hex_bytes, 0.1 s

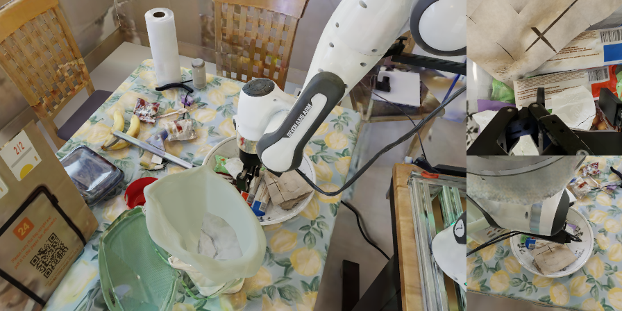R 51 846 621, 0 100 0, -47 0 -88, 62. Camera 902, 0 76 65, 100 0 0

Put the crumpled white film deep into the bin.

8007F98027FC8007EC559
